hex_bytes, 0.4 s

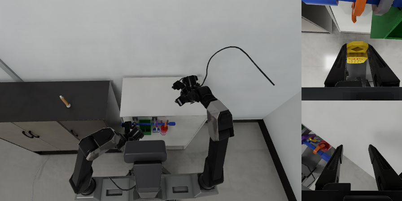R 175 832 514, -28 87 41, 76 -6 65, 47. L -114 1002 348, 3 84 54, 99 -8 7, 32. Camera 958, 1 86 52, 100 -1 0

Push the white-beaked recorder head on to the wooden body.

780AB087C8809338C890A8247F08F583A8688B2FFF
